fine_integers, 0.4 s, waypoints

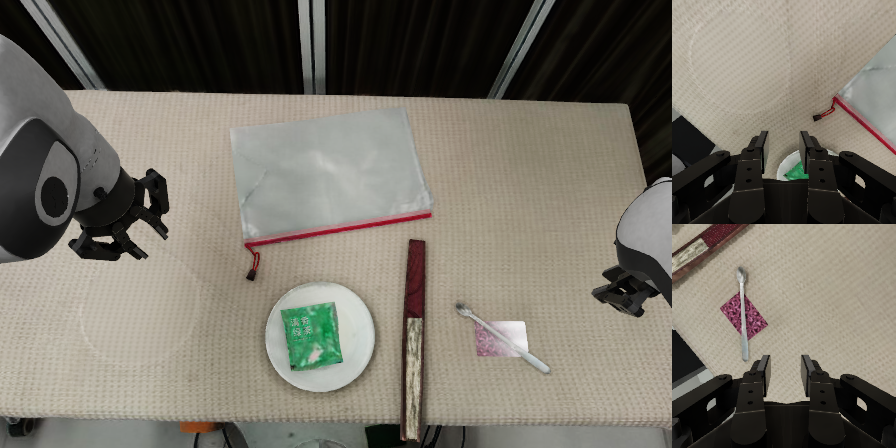R 362 -399 191, 0 13 -99, 80 -59 -7, 28. L 396 228 223, -11 -13 -98, 78 -62 0, 28. Camera 188 -16 860, 35 -1 -94, 3 -100 2
36153,-39882,19087,-27017,-13602,-952,2808,39562,22844,22275,27549,13250,-2397,2832

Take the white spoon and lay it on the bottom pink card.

done
